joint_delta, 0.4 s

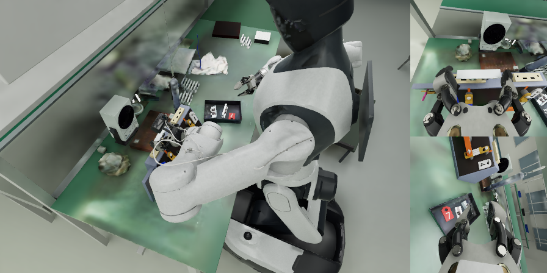R joints -151 -40 127 -122 -112 -15 -39, 273 -282 201, 60 73 -34, 62 -15 77, 36. L joints -9 -41 34 -129 -61 55 59, 462 174 259, 91 -3 -42, 4 -99 14, 100. Camera 48 628 995, 26 -56 -79, -91 -41 0

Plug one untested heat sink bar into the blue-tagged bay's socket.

R500500500500500500500501 L463473549510445515554459
